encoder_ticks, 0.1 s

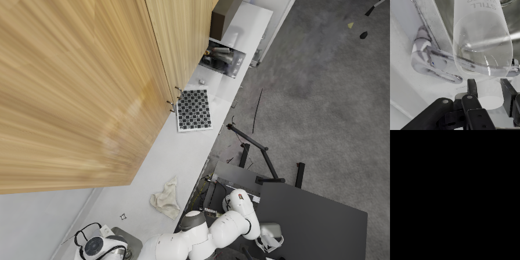R joints 37 42 -7 -70 36 134 -57, 686 508 238, 18 52 -84, -94 34 1, 29. Camera 317 -65 1337, 10 -28 -96, -94 -35 0
2473,2525,1963,1253,2454,3573,1397,29

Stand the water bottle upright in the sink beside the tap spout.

2473,2536,1974,1210,2472,3624,1365,0
